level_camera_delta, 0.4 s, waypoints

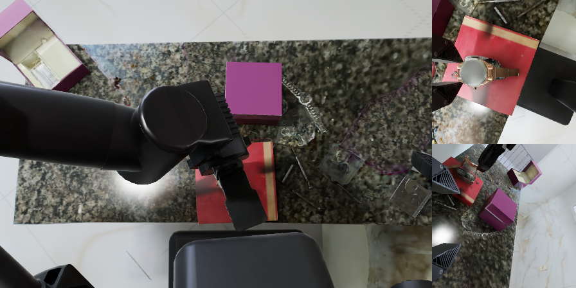R 312 710 128, -76 50 41, 64 50 58, 70. L -25 783 112, 0 100 -1, -93 -1 -37, 27. Camera 886, -4 98 19, 100 4 0

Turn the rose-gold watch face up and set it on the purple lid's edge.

R382494507457489544481 L501451516501521499489
